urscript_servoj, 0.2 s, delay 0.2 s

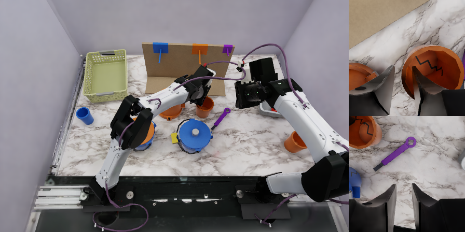R joints 13 79 70 -47 0 0, 320 -227 189, 54 13 -83, 23 -97 0, 24. L joints -45 130 107 -29 -8 -10, 414 -73 81, 54 -32 -78, -53 -85 -1, 29. Camera -109 44 852, 49 -1 -87, -1 -100 0
servoj([0.2259, 1.3835, 1.2258, -0.8153, 0.0009, -0.0062]) # right
rq_move(186) # right
servoj([-0.7781, 2.2668, 1.8697, -0.5061, -0.1373, -0.1791]) # left
rq_move(173) # left

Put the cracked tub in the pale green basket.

rq_move(185) # right
servoj([-0.7799, 2.2668, 1.8670, -0.4949, -0.1373, -0.1791]) # left
rq_move(175) # left
